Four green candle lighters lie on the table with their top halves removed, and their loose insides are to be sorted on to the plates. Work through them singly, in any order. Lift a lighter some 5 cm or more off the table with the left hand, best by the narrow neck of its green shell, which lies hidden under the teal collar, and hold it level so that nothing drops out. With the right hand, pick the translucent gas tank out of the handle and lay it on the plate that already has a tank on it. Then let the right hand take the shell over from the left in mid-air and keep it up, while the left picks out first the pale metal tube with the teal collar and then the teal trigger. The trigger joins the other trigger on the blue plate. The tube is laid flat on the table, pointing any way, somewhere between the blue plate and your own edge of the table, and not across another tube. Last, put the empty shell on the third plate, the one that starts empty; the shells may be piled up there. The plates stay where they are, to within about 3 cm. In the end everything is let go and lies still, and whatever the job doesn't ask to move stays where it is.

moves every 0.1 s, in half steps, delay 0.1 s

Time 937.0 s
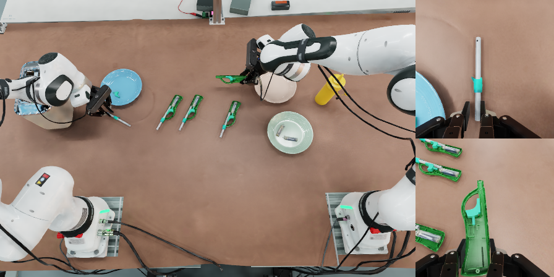C571 R533744404447585504508500600038e622620324 L382759369524596487451500413019e336615296

L509478502
L517458504
L549434512499500498527
L572418516498500499527
L583420518498496499526
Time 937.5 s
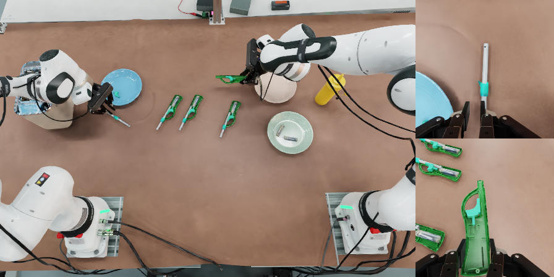C571 R533744404447585504508500600038e622620324 L388754371525596487451502413031e337614296

L585430515496494501515
L580440514496490501500
L560458507496492501500
L561462511496492501500
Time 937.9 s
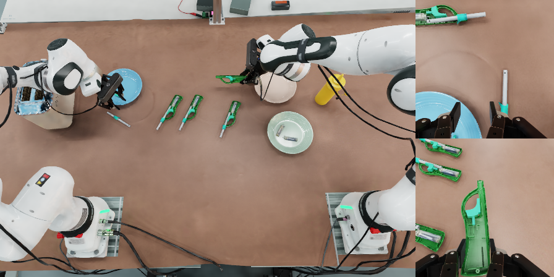C571 R533744404447585504508500600038e622620324 L400746374527596488453502412046e340612297

L565464512498490499500
L577460517497488497500
L564464514498490499500
L569466517498490499500
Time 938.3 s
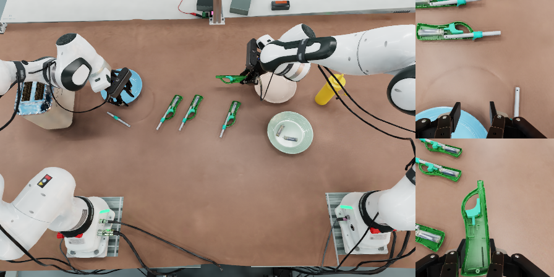C571 R533744404447585504508500600038e622620324 L410743377528595488457502410046e344611300

L573466518497488497500
L582466522497488497500
L569470517497490497500
L573472518497490497500
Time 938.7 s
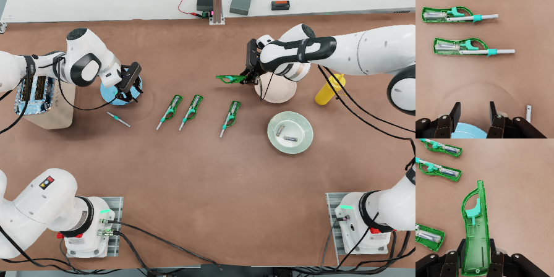C571 R533744404447585504508500600038e622620324 L421739380529595489462501408046e348611303

L575474520497488495500
L583474524496488493500
L570480521496490493500
L574480524498490492500
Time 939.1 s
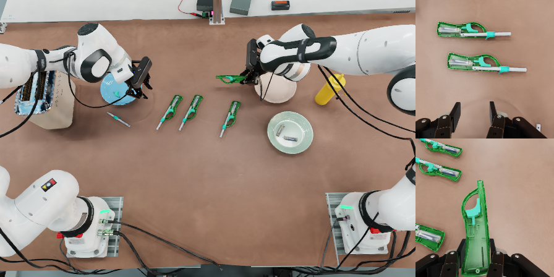C571 R533744404447585504508500600038e622620324 L432736383530595490466501406046e353612306

L581482524496488491500
L592482528496486491500
L579486525497488490500
L583486526497488490500
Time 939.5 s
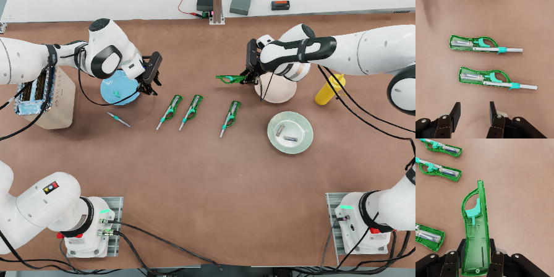C571 R533744404447585504508500600038e622620324 L443734385532595492471501404046e358613310

L586486527497488488500
L592484530497486488500
L579486525495488489500
L581486526495488489500
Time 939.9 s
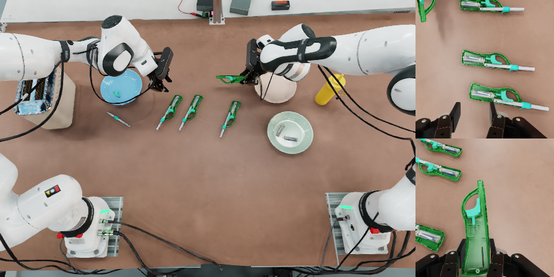C571 R533744404447585504508500600038e622620324 L455732389534594493475502403046e363615314

L586486527495488489500
L593486532495486489500
L579488527497490490500
L583488526497488490500
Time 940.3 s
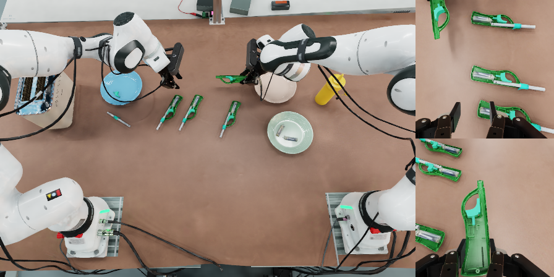C571 R533744404447585504508500600038e622620324 L466730392536593494480502402046e369617317

L586488527497488490500
L591486530495486489500
L577488527496490491500
L573490526496490491500
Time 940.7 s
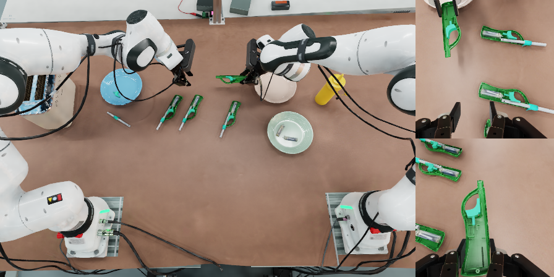C571 R533744404447585504508500600038e622620324 L478729394538592496485502401046e375620321

L562492523496492491500
L553494521496492491500
L546494519496492493500
L539494517496492493500
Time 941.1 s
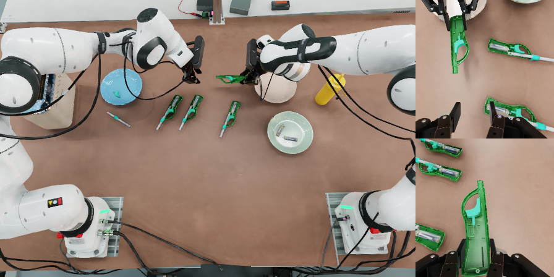C571 R533744404447585504508500600038e622620324 L487729397540592497489502401046e380623323

L533492516496494493500
L529492515496494493500
L526492514496496493500
L524494512497496495500
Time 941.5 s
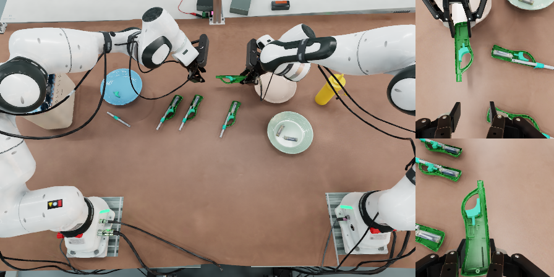C571 R533744404447585504508500600038e622620324 L491728398541591498491502400046e383625324

L525494510497496495500
L521494509497496495500
L514494507497496495500
L508494508497498495500
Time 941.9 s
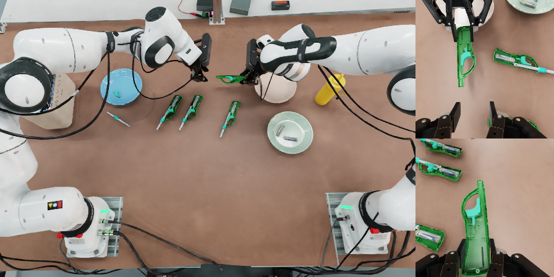C571 R533744404447585504508500600038e622620324 L494728399541591498492502400046e385626325

L504494507497498495500
L504494507
L503494505
L505496503
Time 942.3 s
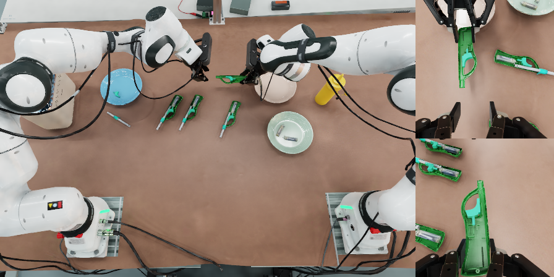C571 R533744404447585504508500600038e622620324 L494728399542591498493501400046e385626325

L502496501
hold
hold
hold
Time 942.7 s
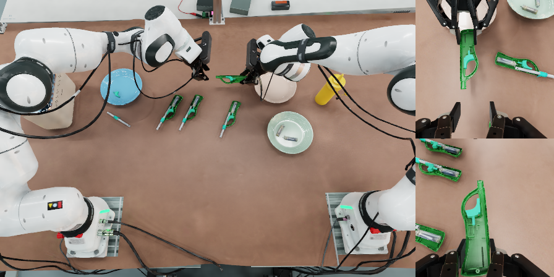C571 R533744404447585504508500600038e622620324 L495728400543590498494500400046e385626325

hold
hold
L528500505500496500500
L554500511499494498500
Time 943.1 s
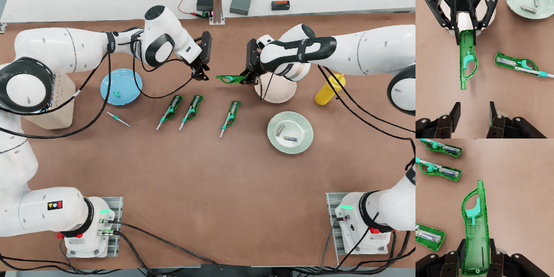C571 R533744404447585504508500600038e622620324 L495728400544590497493501400046e386627325

L572500516499490498500
L577502517498488499500
L555502514498490499500
L543504516498490499500
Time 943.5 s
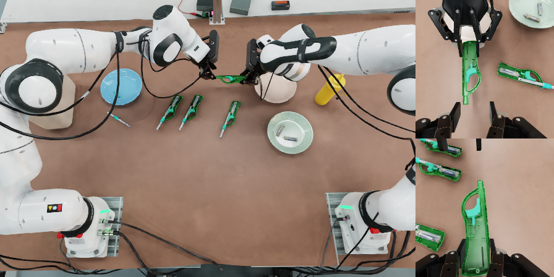C571 R533744404447585504508500600038e622620324 L504727401545589498495501400046e390629326

L533506514498492501500
L528506513498490501500
L528506511498492501500
L525504510498492501500
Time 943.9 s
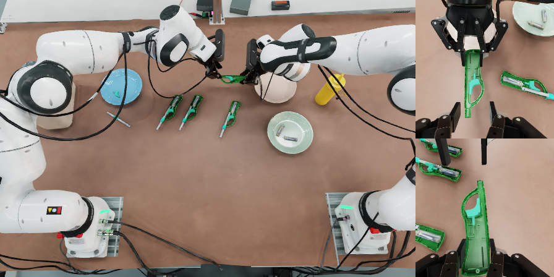C571 R533744404447585504508500600038e622620324 L509728402546589499496501400046e394632328

L523504509499492502500
L521504509499492502500
L520504507499492502500
L519504508499492502500
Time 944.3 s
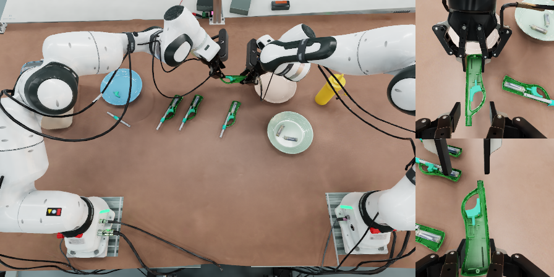C571 R533744404447585504508500600038e622620324 L513728403547588499498500400046e397634328

L512502507499492502500
L506502507501494502500
L502502506501494502500
L499502504501494502500
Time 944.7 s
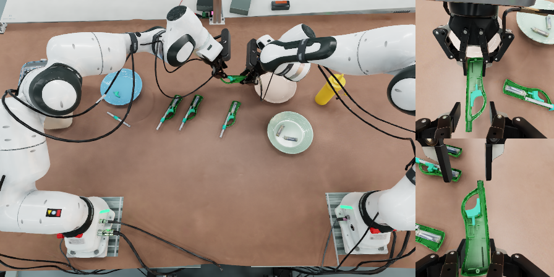C571 R533744404447585504508500600038e622620324 L514728403547588499499500400046e398635328

L499502504501494502500
L499500504
L501500504
hold
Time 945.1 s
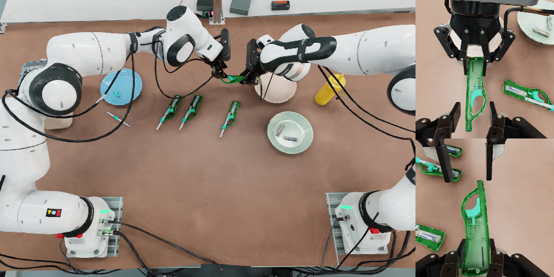C571 R533744404447585504508500600038e622620324 L514729403547588499500499400046e398635328

hold
hold
L497500503
L497500503
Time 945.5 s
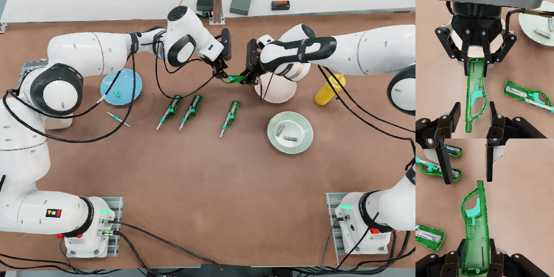C571 R533744404447585504508500600038e622620324 L515729403547588500501499400046e399635328

hold
hold
hold
hold
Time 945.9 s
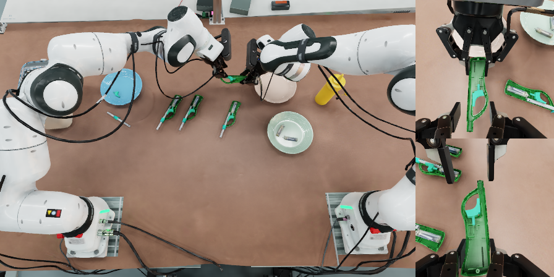C571 R533744404447585504508500600038e622620324 L515729404546589501501500400046e399636328

L512514499
L524528498
L531534498
L537538501
L534536504
L529534507
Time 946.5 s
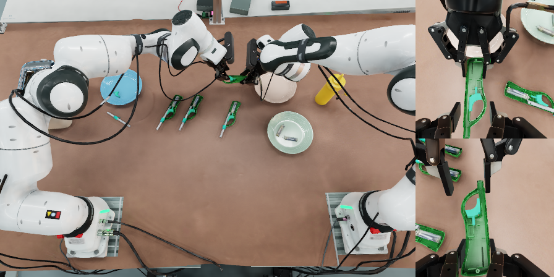C571 R533744404447585504508500600038e622620324 L518733402545589501501501400046e402638328

L523530509
L519524510
L517522508
L515522509
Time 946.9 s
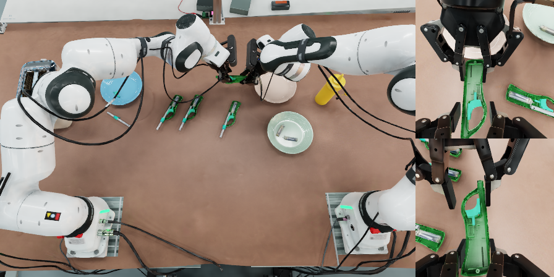C571 R533744404447585504508500600038e622620324 L520736403545589501501501400046e404640329

L514524507
L514522505
L512518505
L510512506
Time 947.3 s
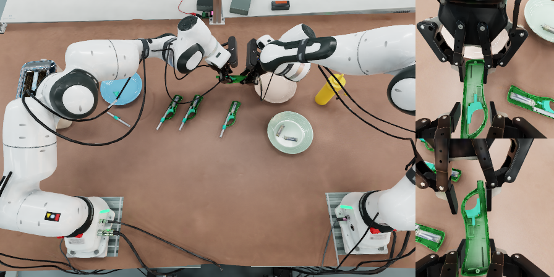C571 R533744404447585504508500600038e622620324 L521738403545589501501501400046e405642329

L508508506
L507506504
L507506504
L507506502
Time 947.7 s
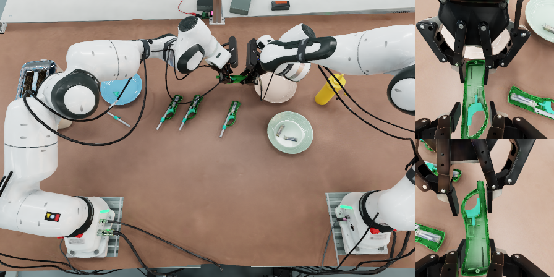C571 R533744404447585504508500600038e622620324 L521739403546589501501501400046e406643329

L504506501
L502504501
L502500499499500498460
L500498500499500498460
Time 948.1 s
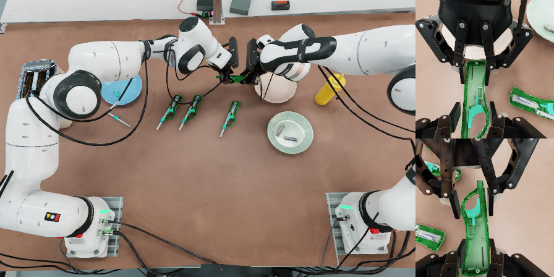C571 R533744404447585504508500600038e622620324 L522740404546589501502500400046e406644330

L501496498500500500460
L499496498500500500469
L499496498500500500478
L499496498500500500478
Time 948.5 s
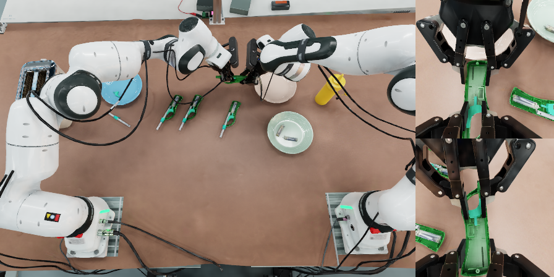C571 R533744404447585504508500600038e622620324 L522740404546589501502500400022e406644330

L499496498500500500478
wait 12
L497502497
L497502497
L497502497
L497502497
L497502497
L497502497
hold
hold
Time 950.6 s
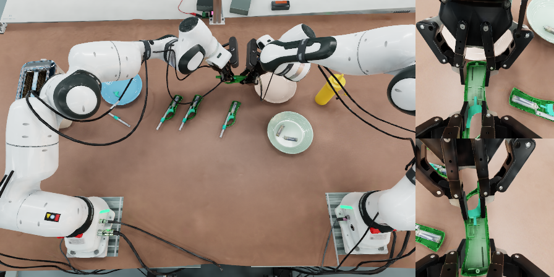C571 R533744404447585504508500600038e622620324 L522740404546589501502500400023e406644330

hold
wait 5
L492490502
L486478502
L463468501
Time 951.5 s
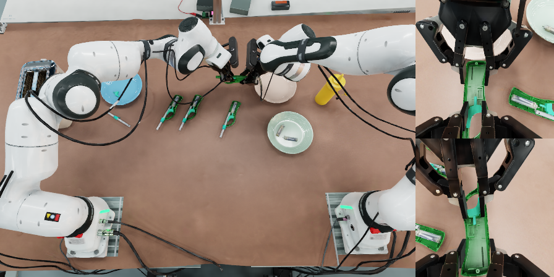C571 R533744404447585504508500600038e622620324 L521739404546589501502500400023e405643329

L444458498
L422460493
L409462491
L416472487
